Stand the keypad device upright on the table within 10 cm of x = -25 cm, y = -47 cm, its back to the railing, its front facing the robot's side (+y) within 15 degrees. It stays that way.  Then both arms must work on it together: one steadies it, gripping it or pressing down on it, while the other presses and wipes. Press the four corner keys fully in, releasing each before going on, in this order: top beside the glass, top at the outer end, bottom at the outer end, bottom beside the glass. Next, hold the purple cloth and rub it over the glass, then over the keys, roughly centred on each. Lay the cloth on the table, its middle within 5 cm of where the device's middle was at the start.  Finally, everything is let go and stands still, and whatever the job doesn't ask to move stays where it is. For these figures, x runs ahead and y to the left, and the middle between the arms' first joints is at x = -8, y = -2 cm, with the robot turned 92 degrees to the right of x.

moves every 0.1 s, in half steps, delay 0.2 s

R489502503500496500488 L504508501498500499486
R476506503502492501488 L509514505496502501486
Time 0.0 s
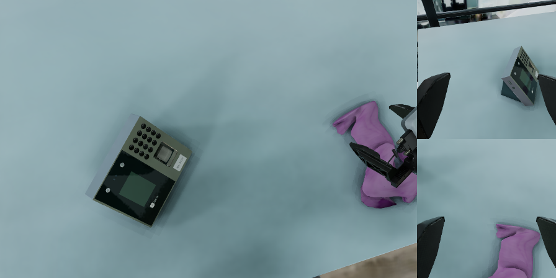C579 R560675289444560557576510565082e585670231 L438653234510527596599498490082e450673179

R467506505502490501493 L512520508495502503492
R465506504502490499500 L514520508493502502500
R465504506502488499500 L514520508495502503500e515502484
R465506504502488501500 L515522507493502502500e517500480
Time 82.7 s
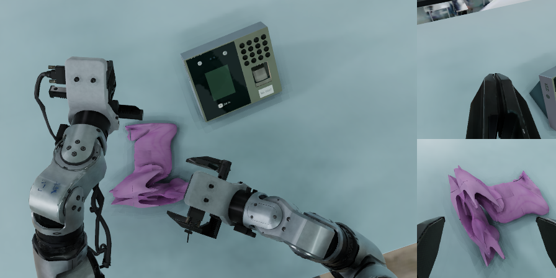C579 R490689269420551532538501593081e555684240 L464669312508547588600500491000e451665236

R506496500
hold
hold
hold
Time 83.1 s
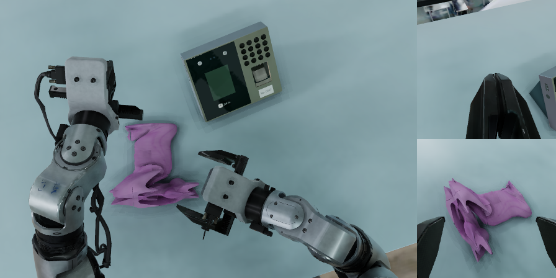C579 R492685270419548534539501592081e557684239 L464669312508547588600500491000e451665236

hold
hold
hold
hold
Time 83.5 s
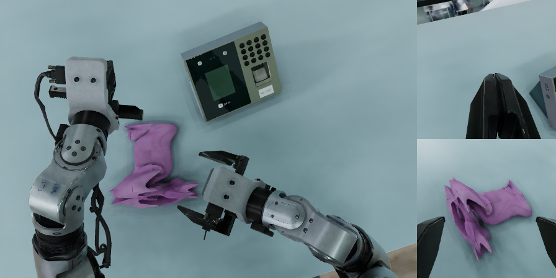C579 R492685270419548533539501592081e557684239 L464669312508547588600500491000e451665236

L500500500500500500540
L500500500500500500540
L500500500500500500540
L500500500500500500540
L500500500500500500538
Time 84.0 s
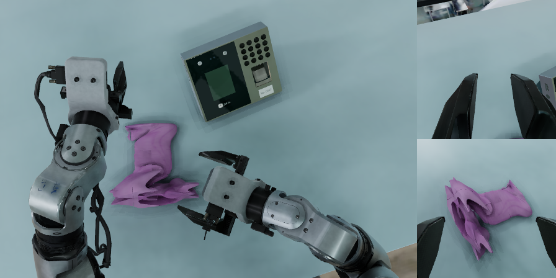C579 R492685270419548533539501592081e557684239 L464669312508547588600500491043e451665236

L500500500500500500522
L500500500500500500507
hold
hold
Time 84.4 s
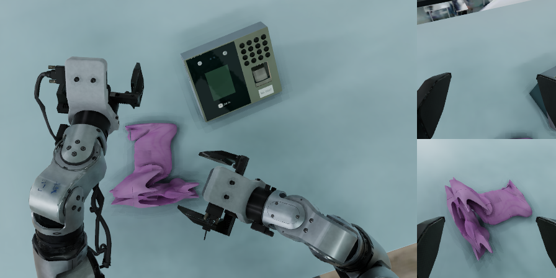C579 R492685270419548533539501592081e557684239 L464669312508547588600500491080e451665236

hold
hold
hold
hold
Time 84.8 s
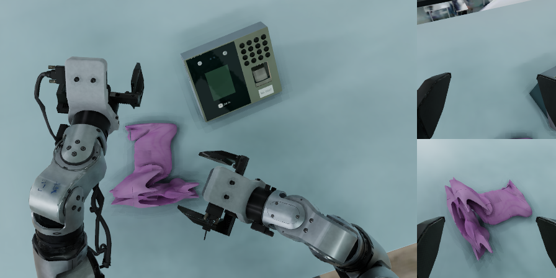C579 R492685270419548533539501592081e557684239 L464669312508547588600500491080e451665236

hold
hold
hold
hold
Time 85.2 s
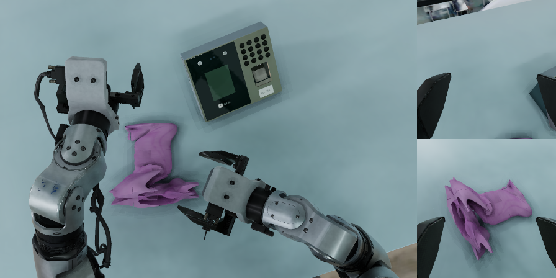C579 R492685270419548533539501592081e557684239 L464669312508547588600500491080e451665236

hold
hold
hold
hold
